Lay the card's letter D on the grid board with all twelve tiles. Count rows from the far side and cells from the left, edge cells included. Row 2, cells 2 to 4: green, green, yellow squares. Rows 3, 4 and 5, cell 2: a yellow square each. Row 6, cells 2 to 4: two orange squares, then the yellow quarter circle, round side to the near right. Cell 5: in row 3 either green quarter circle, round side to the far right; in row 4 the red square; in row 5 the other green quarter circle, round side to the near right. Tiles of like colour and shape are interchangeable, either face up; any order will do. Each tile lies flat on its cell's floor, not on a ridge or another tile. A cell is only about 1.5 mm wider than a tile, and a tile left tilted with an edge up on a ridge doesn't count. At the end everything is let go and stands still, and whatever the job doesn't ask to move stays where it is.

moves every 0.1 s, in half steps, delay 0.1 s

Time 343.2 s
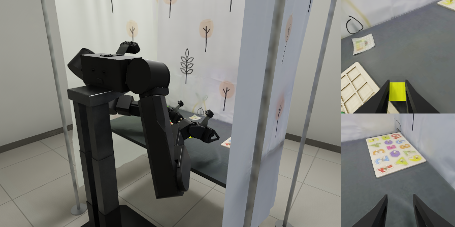C520 R552621496579545541546500411038e505617406 L518637589575552541540514410023e409598581

L454508538500478500500
L447506549502470499500
L456510534499478498500
L451510535500478500500
L439508548500470500500
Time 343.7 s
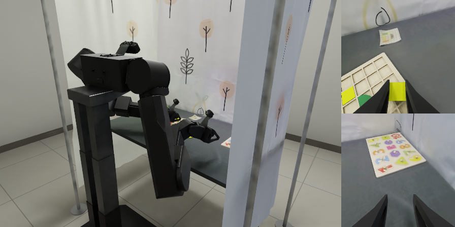C520 R552621496579545541546500411038e505617406 L510637599565550557558514420023e406600579

L451508535500478500500
L447510534500478500500
L437510543499470498500
L447512534500478500500
L444512533501478502500
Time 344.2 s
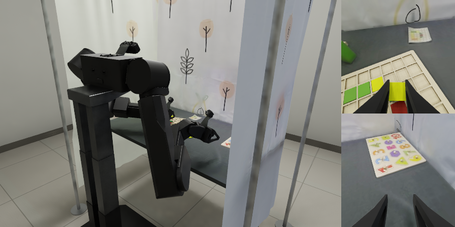C520 R552621496579545541546500411038e505617406 L500636609552548570575513435023e404602578

L432510544500470500500
L443514535498476501500
L442516530500478503500
L439514530501476502500
L441516529501476502500
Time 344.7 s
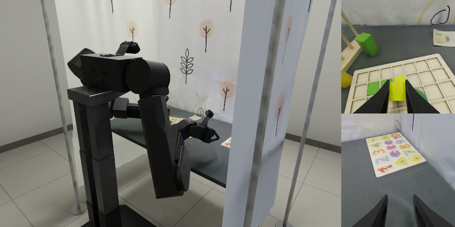C520 R552621496579545541546500411038e505617406 L491636616539547579586512451023e402603577

L453516521500484503500
L460518515497488503500
L461518512497486503500
L459520511495486504500
L465520508495490504500
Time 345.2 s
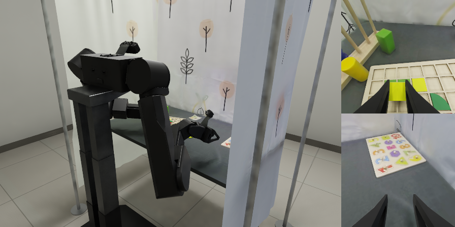C520 R552621496579545541546500411038e505617406 L484637620528547583592512462023e401604576

L468516508497492503500
L470518507497492503500
L471522503495494504500
L472526497491494505500
L475524498493496504500
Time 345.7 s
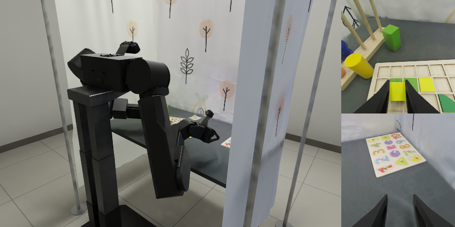C520 R552621496579545541546500411038e505617406 L481638621524549583593512466023e400604576

L479518499
L479516499
L480514501
L480512501
L484510503
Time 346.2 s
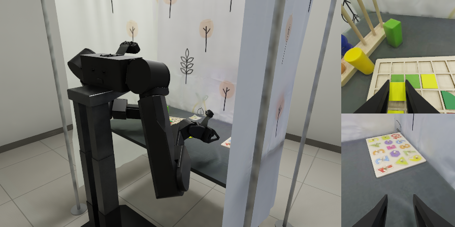C520 R552621496579545541546500411038e505617406 L480640621523551583593512466023e400605575

L485506504
L485506504
L485506504
L485506504
L485506504
L490506501
L496504498
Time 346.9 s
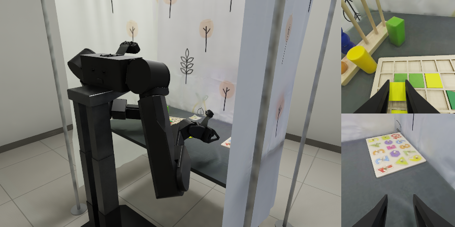C520 R552621496579545541546500411038e505617406 L478640621522552583594512467023e399605575

hold
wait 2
L499506496496500501500
L498514491491500502500
L499512493491500502500
L501510494493500501500
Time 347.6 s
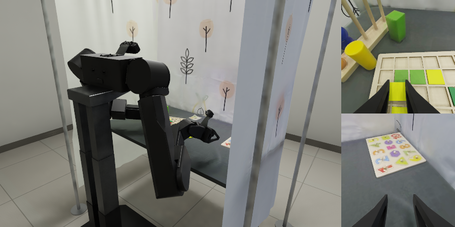C520 R552621496579545541546500411038e505617406 L478642620521555581594512467023e399605575

L503508495496500501500
L502506496496500501500
L502506493496502501500
L506504495
L510502497499506498500
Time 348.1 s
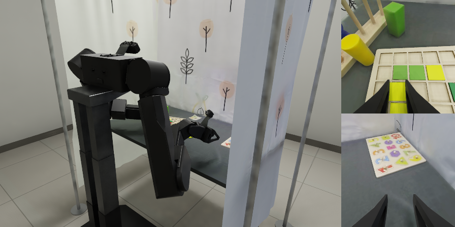C520 R552621496579545541546500411038e505617406 L478644619521558579594511466023e399605575

L509502495
hold
hold
hold
L499502498500500503514
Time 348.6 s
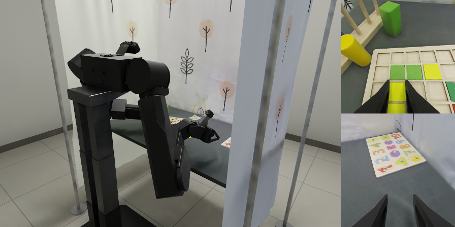C520 R552621496579545541546500411038e505617406 L479644619523559577593510464023e399605575

L499502498500500503508
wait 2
L503498500
L503498500
L504492505504500499500
L505486506509500498500
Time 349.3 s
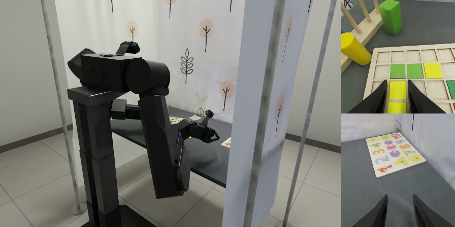C520 R552621496579545541546500411038e505617406 L479644619523559577593511464031e399605575

L505482509510502497507
L508482509510502497507
L508480509513502497505
L511476509515504496500
L526480494509516498500
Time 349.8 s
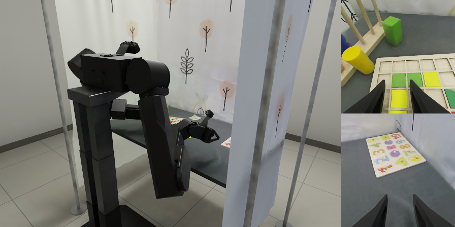C520 R552621496579545541546500411038e505617406 L480640621525550583593512464037e398605575

L539486481506528501500
L548486470503534500500
L550488466500536500500
L552490462498538501500
L550486463498536501500
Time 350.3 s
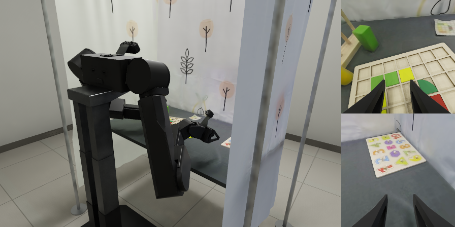C520 R552621496579545541546500411038e505617406 L489641614545550574579515441037e396603577

L553478466500536500500
L556474467502536499500
L550476466500536500500
L547480463501536502500
L546478464503536500500
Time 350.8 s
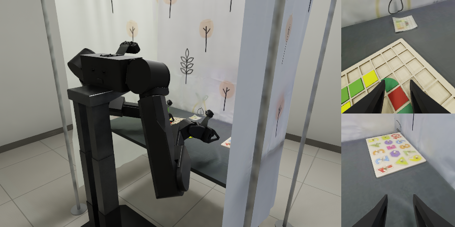C520 R552621496579545541546500411038e505617406 L500641603565554553555515418037e396599580

L547480463501536502500
L543482467501534502500
L541484468501534502500
L535490473502532506500
L534492475502532506500
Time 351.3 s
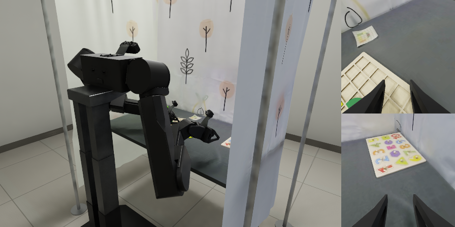C520 R552621496579545541546500411038e505617406 L511639590578556528524514404037e399594584

L535488473503534503500
L535490473503532503500
L535490471503532503500
L537490466503534503500
L540488461501534504500
